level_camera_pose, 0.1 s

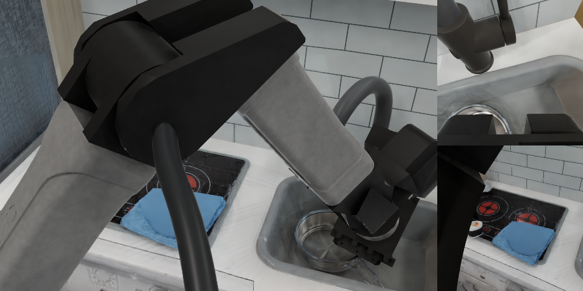R 193 545 489, 31 72 62, 83 11 -54, 6. Camera 570, 0 60 80, 100 0 0
R548636372531572562583511446006

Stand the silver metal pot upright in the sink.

R548638372531573561583511445000
